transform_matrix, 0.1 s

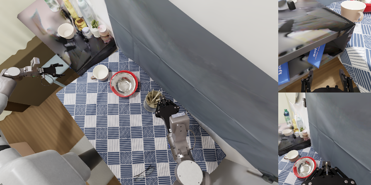R 550 -102 469, 55 77 -32, 82 -57 2, 3. L 331 570 54, 75 -44 -49, -50 -86 0, 69. Camera 415 -104 997, 17 15 -97, 67 -75 0
right matrix: 0.170 0.819 0.548 0.550 0.269 -0.574 0.774 -0.102 0.948 0.016 -0.318 0.469; gripper: 0.003
left matrix: 0.422 -0.502 0.755 0.331 -0.245 -0.865 -0.438 0.570 0.873 0.000 -0.488 0.054; gripper: 0.069

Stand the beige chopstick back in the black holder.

right matrix: 0.170 0.819 0.548 0.550 0.268 -0.573 0.774 -0.103 0.948 0.016 -0.317 0.469; gripper: 0.000
left matrix: 0.416 -0.502 0.758 0.344 -0.244 -0.865 -0.439 0.566 0.876 -0.002 -0.482 0.041; gripper: 0.070
